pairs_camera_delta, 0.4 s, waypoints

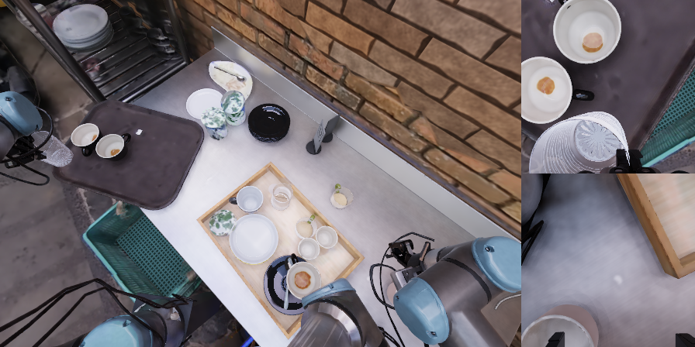R 355 261 624, 1 43 90, -24 -87 42, 87. L -623 -51 679, -2 30 95, 25 93 -28, 4. Camera 766, 0 -40 -92

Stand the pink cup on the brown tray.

R: position x=+27 y=+17 z=-8 rotation rx=+0.1 ry=+0.1 rz=+0.3 grip=+1 | L: position x=+0 y=+0 z=+0 rotation rx=-0.1 ry=+0.0 rz=+0.0 grip=-4
